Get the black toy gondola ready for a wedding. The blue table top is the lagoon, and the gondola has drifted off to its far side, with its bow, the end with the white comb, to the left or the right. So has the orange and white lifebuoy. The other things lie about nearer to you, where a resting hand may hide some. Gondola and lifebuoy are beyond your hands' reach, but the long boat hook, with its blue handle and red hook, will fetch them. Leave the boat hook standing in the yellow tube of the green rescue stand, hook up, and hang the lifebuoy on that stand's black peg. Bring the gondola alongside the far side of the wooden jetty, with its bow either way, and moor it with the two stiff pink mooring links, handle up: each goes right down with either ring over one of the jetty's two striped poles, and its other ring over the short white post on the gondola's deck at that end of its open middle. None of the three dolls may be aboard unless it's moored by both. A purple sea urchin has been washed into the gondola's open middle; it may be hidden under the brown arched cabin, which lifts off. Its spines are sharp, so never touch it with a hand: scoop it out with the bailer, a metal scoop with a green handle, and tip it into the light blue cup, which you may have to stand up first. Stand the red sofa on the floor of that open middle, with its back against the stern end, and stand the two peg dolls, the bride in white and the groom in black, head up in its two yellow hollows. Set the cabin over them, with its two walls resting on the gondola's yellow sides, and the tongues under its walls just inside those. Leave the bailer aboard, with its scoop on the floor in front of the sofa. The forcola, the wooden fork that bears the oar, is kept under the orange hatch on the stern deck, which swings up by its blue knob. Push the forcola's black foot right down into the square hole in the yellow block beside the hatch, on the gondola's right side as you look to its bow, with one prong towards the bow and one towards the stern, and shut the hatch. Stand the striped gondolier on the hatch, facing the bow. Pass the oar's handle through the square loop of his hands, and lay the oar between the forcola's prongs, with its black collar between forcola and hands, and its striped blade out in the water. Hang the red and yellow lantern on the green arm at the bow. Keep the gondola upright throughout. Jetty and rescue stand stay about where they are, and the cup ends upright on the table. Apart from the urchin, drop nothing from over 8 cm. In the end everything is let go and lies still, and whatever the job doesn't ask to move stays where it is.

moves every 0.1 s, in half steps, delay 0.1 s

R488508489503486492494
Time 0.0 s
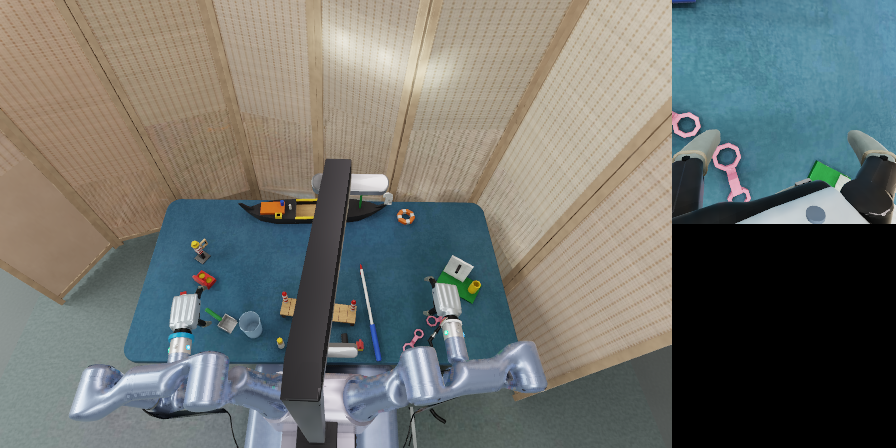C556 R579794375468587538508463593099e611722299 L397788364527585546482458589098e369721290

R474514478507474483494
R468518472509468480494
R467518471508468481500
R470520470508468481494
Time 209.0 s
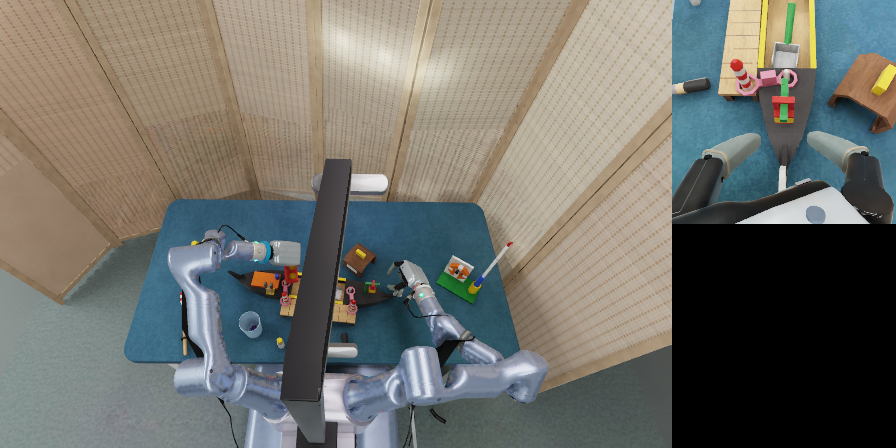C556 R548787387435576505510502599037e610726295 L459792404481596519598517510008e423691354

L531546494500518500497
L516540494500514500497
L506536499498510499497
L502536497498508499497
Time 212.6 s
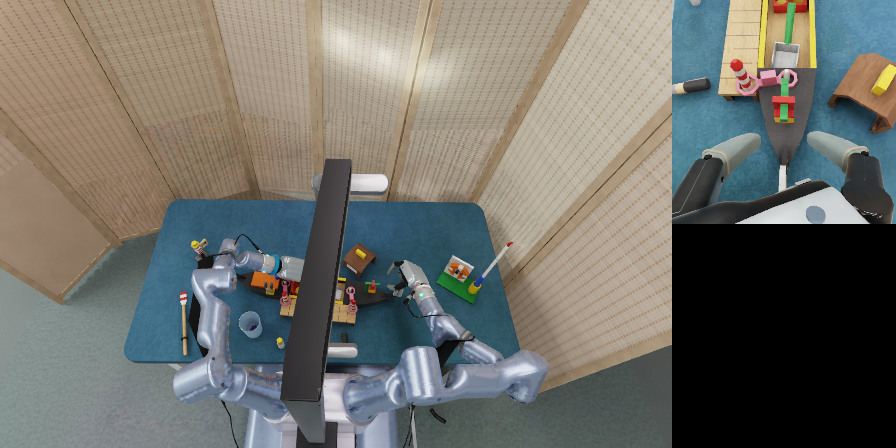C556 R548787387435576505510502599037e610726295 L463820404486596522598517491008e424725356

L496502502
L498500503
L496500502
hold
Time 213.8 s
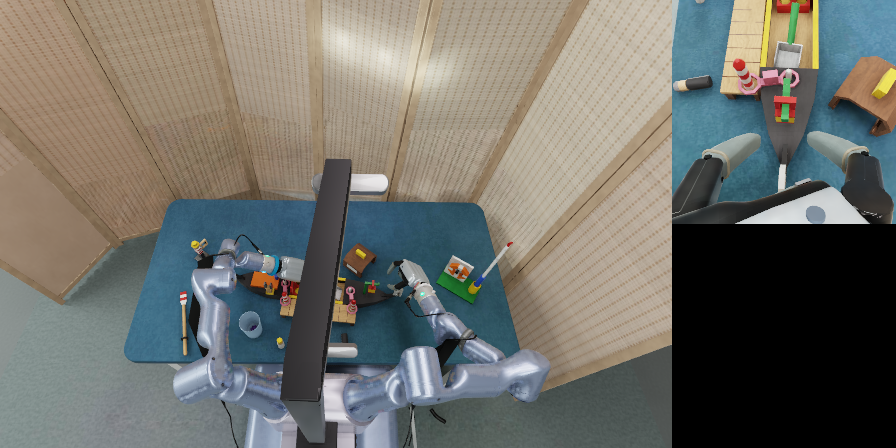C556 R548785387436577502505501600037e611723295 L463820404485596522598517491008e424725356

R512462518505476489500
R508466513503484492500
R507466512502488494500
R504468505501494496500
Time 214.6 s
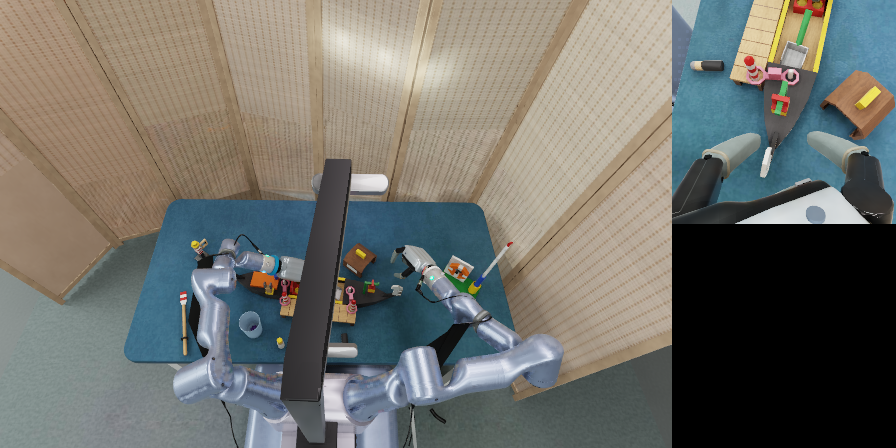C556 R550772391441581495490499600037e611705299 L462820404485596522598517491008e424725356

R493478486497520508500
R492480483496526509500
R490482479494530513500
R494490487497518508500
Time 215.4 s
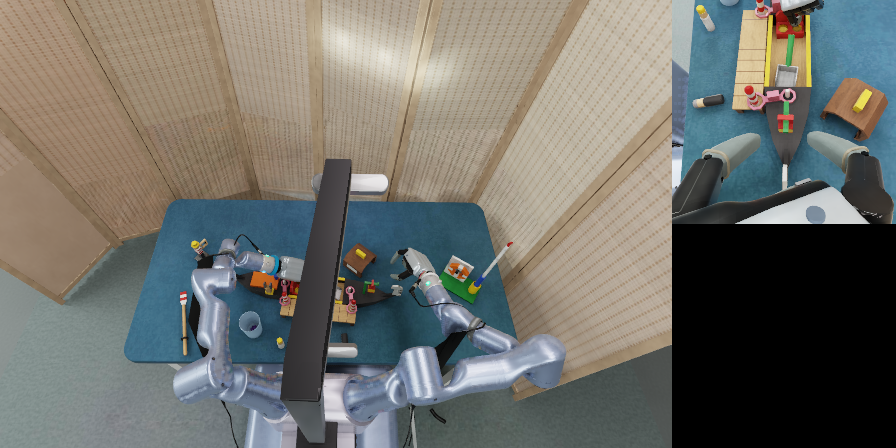C556 R548767387434575505510503599037e611703298 L462820404485596522598517491008e424725356

hold
R504504501e500500500
R517512499499504494500e499498502
R534524499499508490500e499498502
R552534498500510486500e499496502
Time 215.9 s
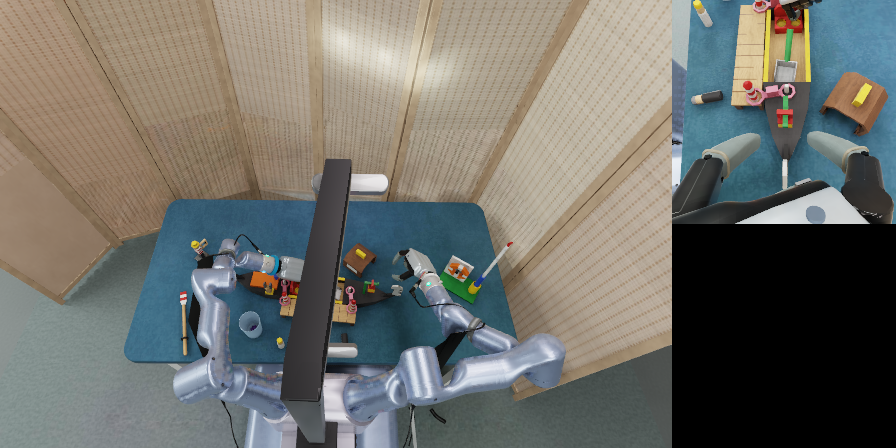C556 R550769387436577506512503599037e611702298 L462820404485596522598517491008e424725356

R567540497501512481500e498496503
R580540496502514475500e499494504
R585538492503514473500e498496506
R584532489506514473500e498494506
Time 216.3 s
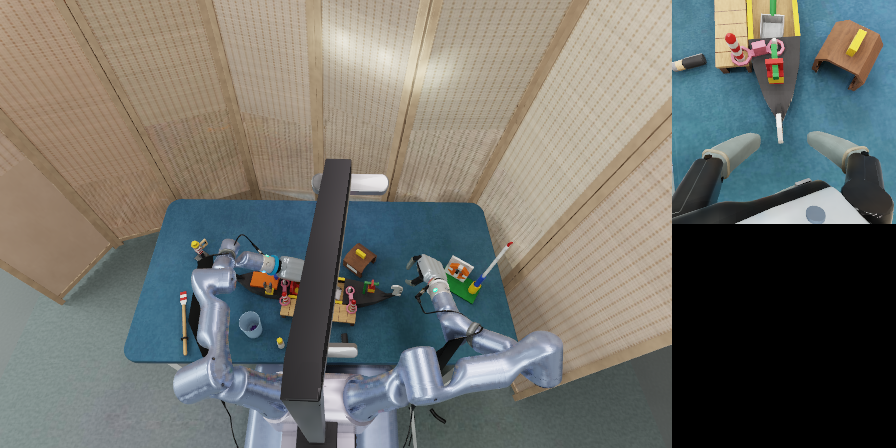C556 R564776386448585511521499598037e611701299 L462820404485596522598517491008e424725356

R582524485509512472500e497494508
R574514482513508473500e498492506
R565504479515502474500e498492506
R550494476516498477500e497490505
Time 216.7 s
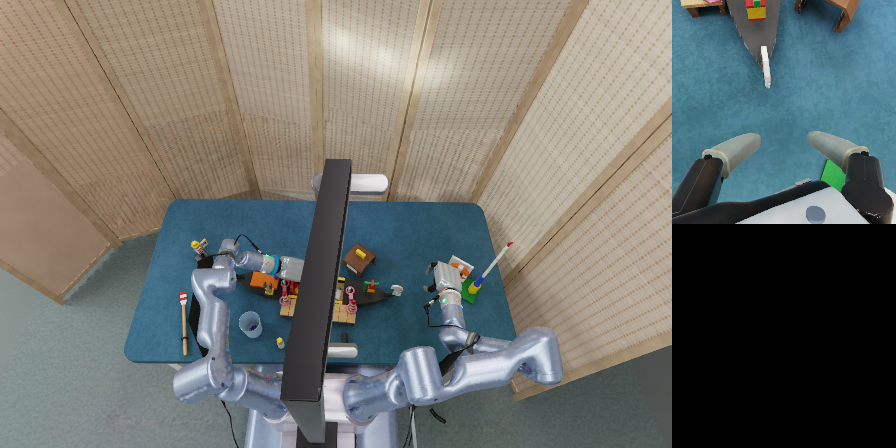C556 R579780383465591521527488596037e610700300 L462820404485596522598517491008e424725356

R535486473515494481500e497490505
R519480472517492485500e497492505
R506476470517488490500e498494506
R492474468515486496500e497494505
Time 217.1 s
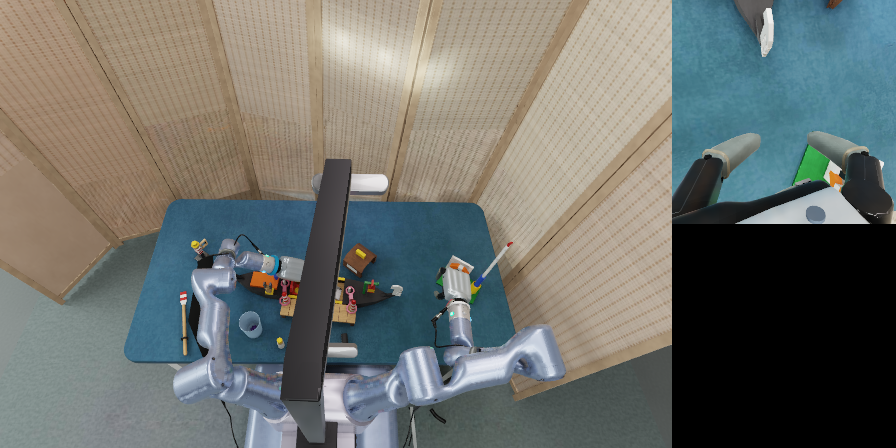C556 R585777377474592531521474594037e610699301 L462820404485596522598517491008e424725356

R485474468514486497500e498494503
R480474469513486499500e499496504
R477478470511486502500e498496503
R479482474507488504500e498494503
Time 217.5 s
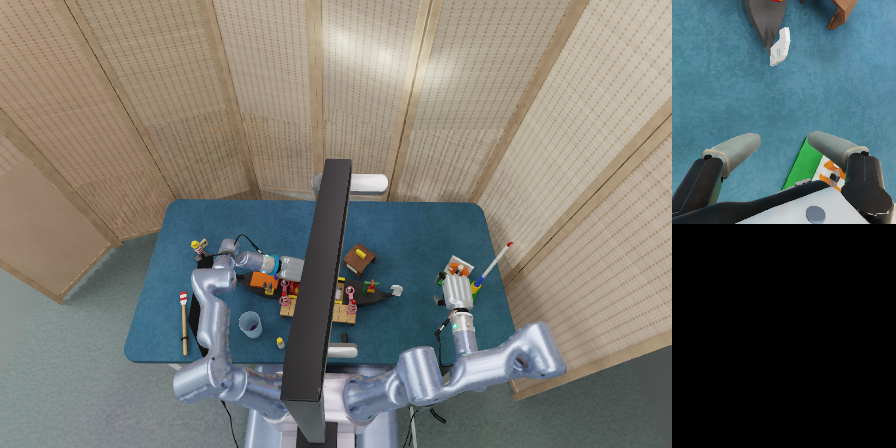C556 R581772371472589537512465593037e610698302 L462820404485596522598517491008e424725356

R485486480505492503500e499494502
R491490489e499496502
R496496495e500498500
R497500498
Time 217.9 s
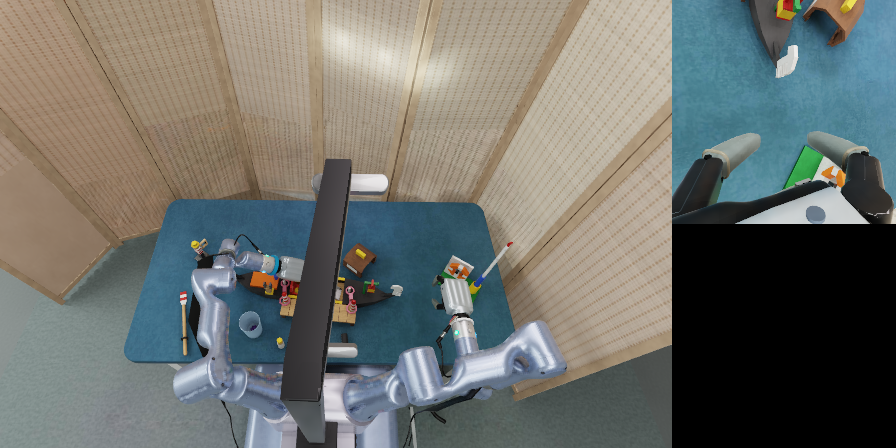C556 R579770368468587538508463592037e609697302 L462820404485596522598517491008e424725356

hold
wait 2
L502500501500500500517
L502500501500500500517
L500500500500500500511
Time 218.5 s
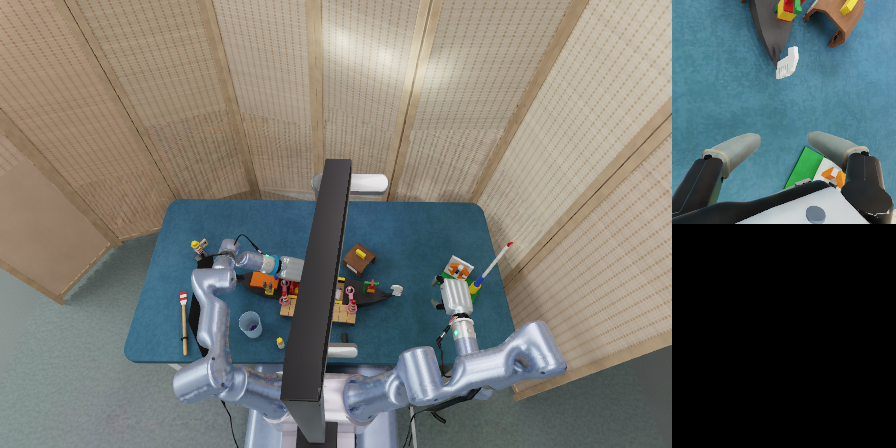C556 R579770367468587538508463592037e609697302 L462820404485596522598517491011e424725356

L501500498500502500505
hold
hold
hold
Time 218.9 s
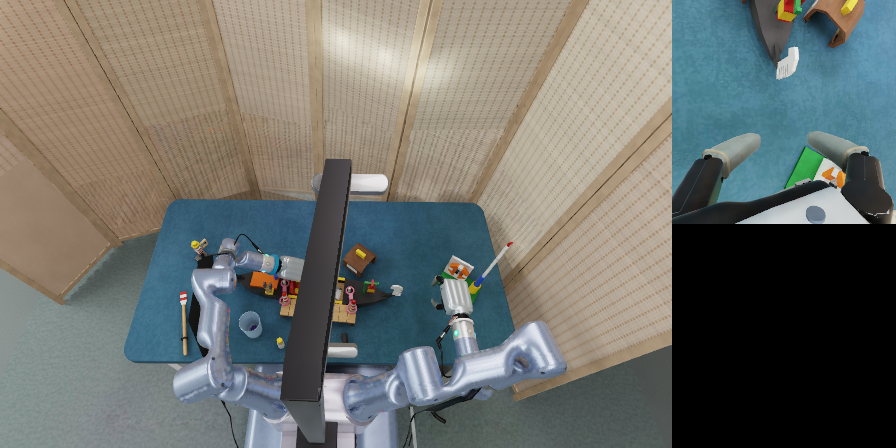C556 R579770367468587538508463592037e610698302 L462820404485596523598517491016e424725356

R480514491503486492500 L502484497
R459528482507474483500 L503466495
R448536477508468481500 L501440498
R448536477509468482500 L498428499
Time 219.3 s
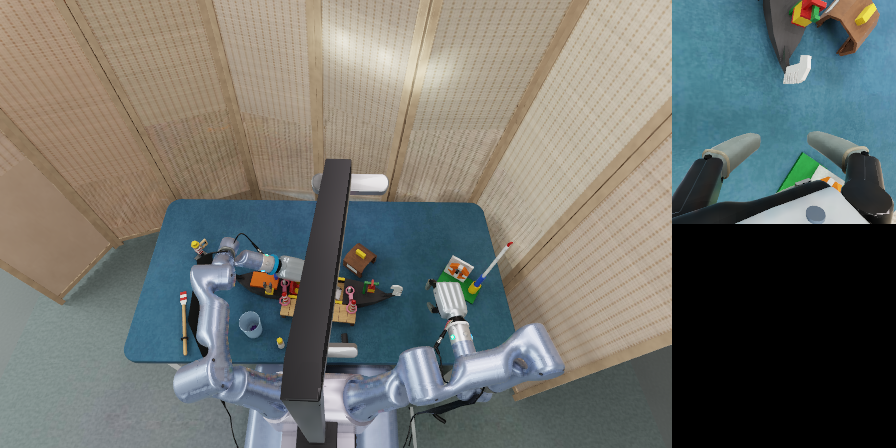C556 R573773365471588537494460591037e610702302 L462816403485596522598518490016e424720357

R468522486505482489500 L499450502
R473520489504486491500 L474468499
R470524487506480487500 L448472492
R467526485505478489500 L440472493
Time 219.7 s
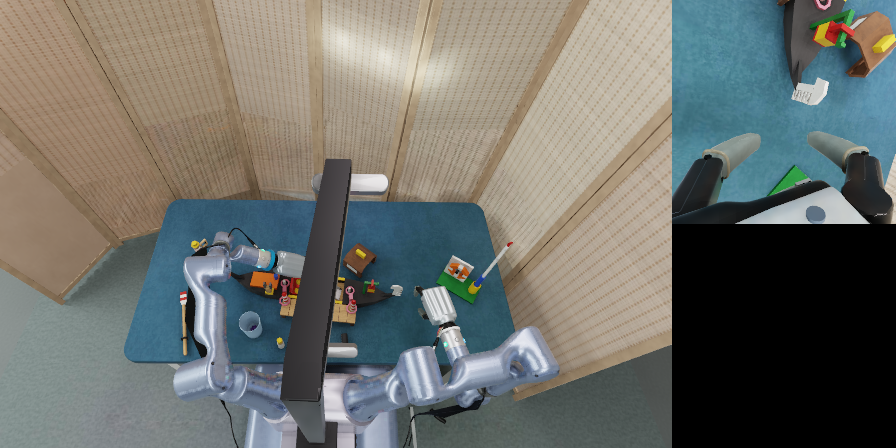C556 R566778362474589537476457587037e611708303 L459807402485596523598517490016e423710358

R466524487505480489500 L441474492
R463524487506478487500 L436474488
R462524484506478487500 L432476490
R464524485506478487500 L432474490
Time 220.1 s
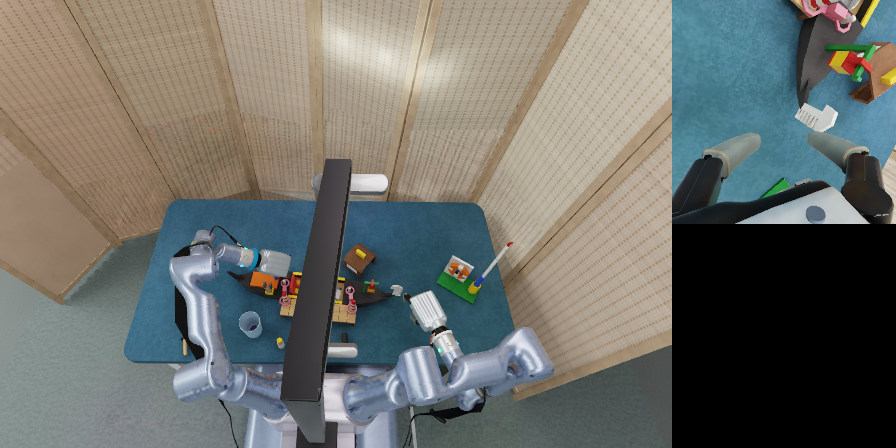C556 R560783359477590537460456581037e611713304 L446801400485596522598517490016e416706356

R464526485506478487500 L431474492
R466526487504478486500 L431474492
R458530484507474483500 L460486495
R451534479509470480500 L488494499
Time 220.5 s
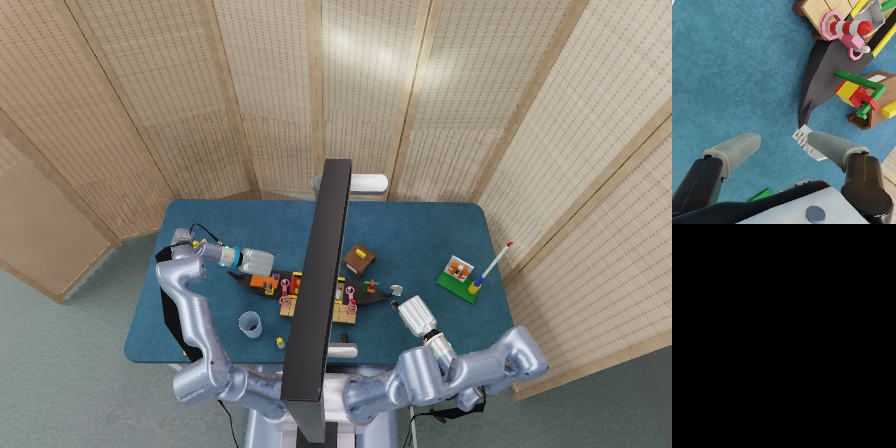C556 R553788356481590538444458571037e610717306 L434797398485596522598518490016e409705354

R446536476508468481500
R445536478508468481500
R447538479509468480500
R446538476508468481500
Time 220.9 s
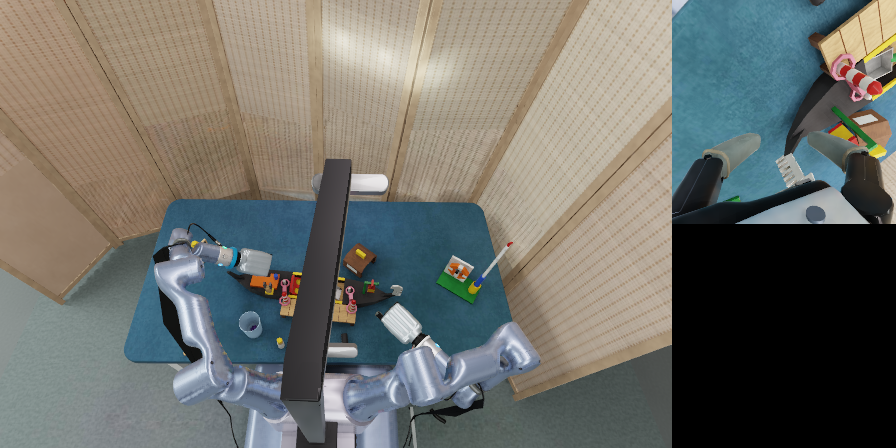C556 R543795352485590540424464554037e609721310 L433797398485596522598518490016e409705353

R448538477508468481500
R447536479509466480500
R447536479509466480500
R448536477509468480500
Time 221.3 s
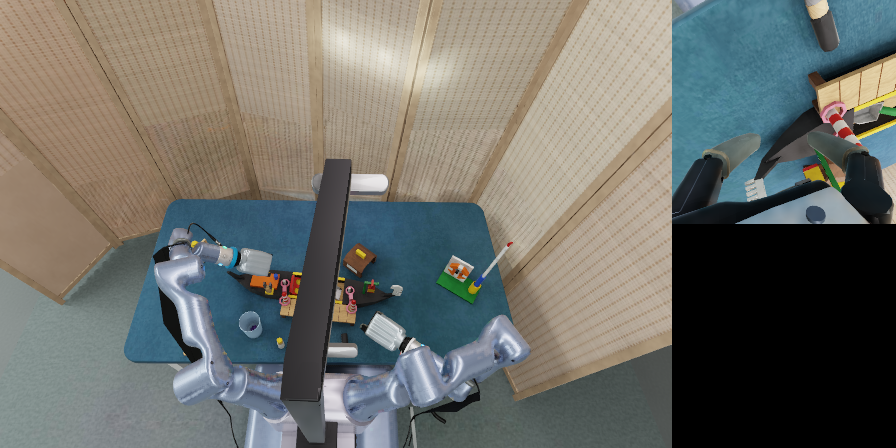C556 R532802347489589544410473533037e606725316 L433797398485596522598518490016e409705354

R448538477509468480500
R446536476506468480500
R466522487503482488500
R471518490504484491500
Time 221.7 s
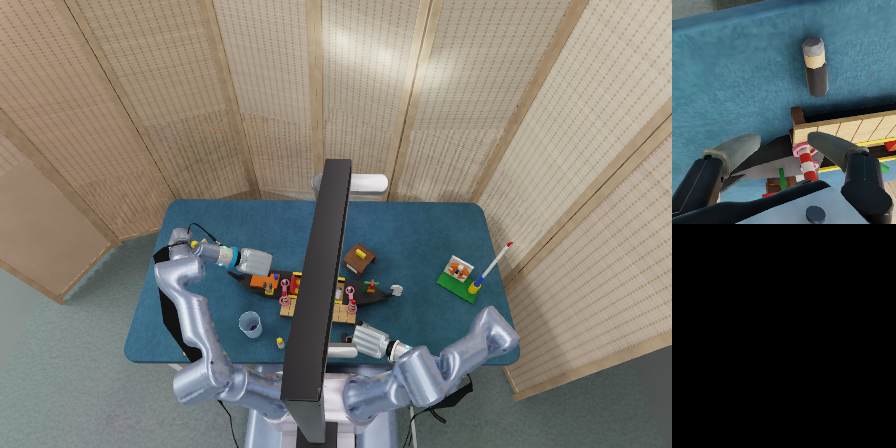C556 R522809343492588547402484512037e602727323 L433796398485596522598518490016e409705354

R471522490506482487500
R467522488506480487500
R481512492502488494500
R483510496502490494500
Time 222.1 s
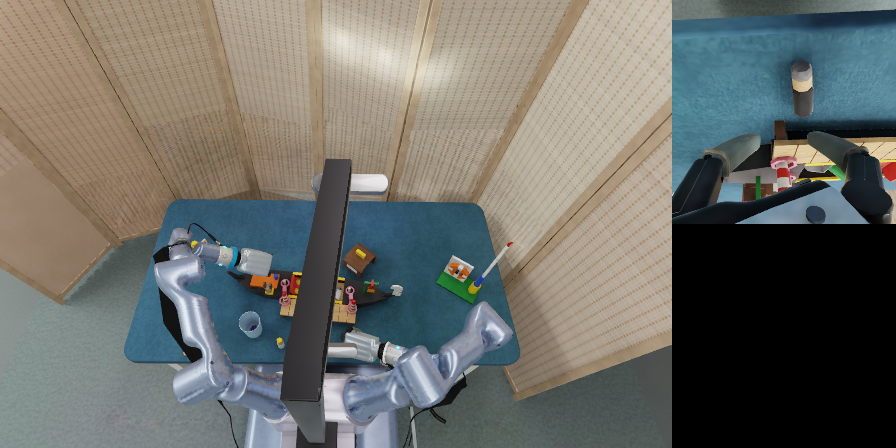C556 R517813340493587549400492500037e600728326 L433796398485596522598518490016e409705354

R483512496503490492500
R483512493502490494500
R486510496501492496500
R489508498502494497500
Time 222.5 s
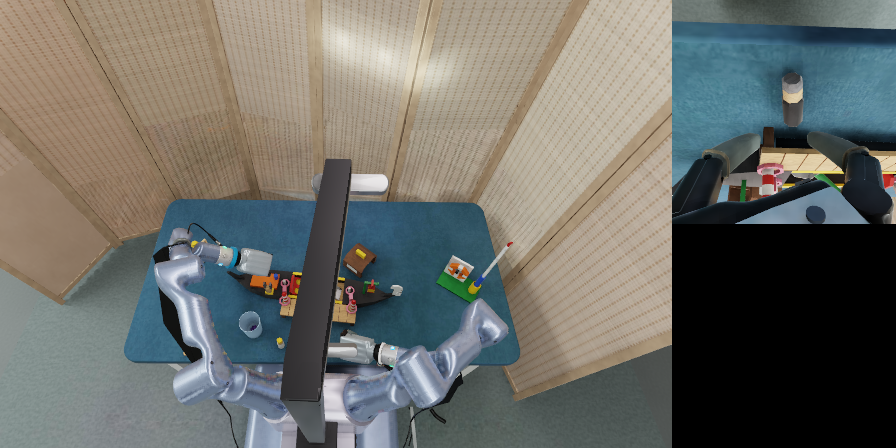C556 R514815339493587550400496494037e598729328 L433796398485596522598518490016e409705354

R489508498503494495500
R489508498502494494500
R487506498501494496500
R493504500
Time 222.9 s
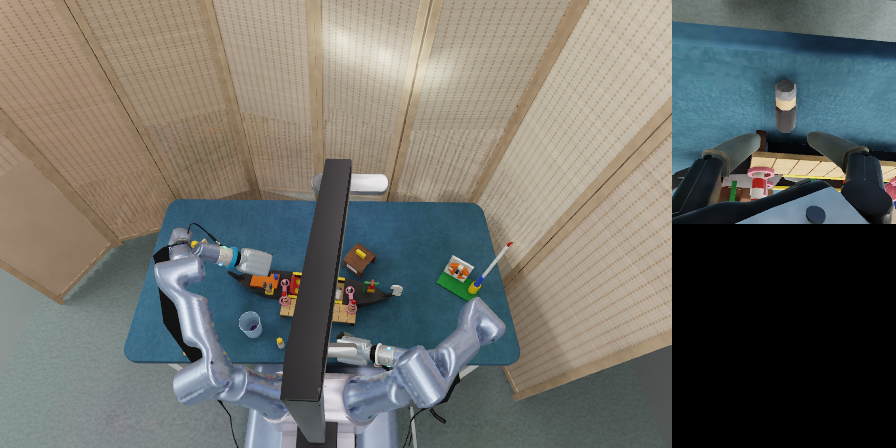C556 R512816338494586551401499489037e597729330 L433796398485596522598518490016e409705354

hold
hold
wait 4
R501524503
R501548503
